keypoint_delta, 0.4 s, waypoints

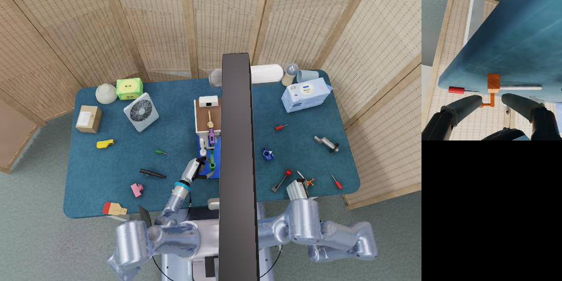R 417 1222 258, 67 61 42, -58 8 81, 22, tips 3 76 130, 5 122 137, -7 87 84, -25 86 81, -44 91 80. L 4 1138 327, 98 19 8, -7 -5 100, 23, tips -1 70 135, 1 118 143, 11 83 87, 29 84 82, 48 90 80. Camera 1253, 0 93 37, 100 1 0

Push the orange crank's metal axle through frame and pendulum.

R500500500503499496497500504t500500500i500500500r500500500 L500498499501499479498497525t500500500i500500500m500500500
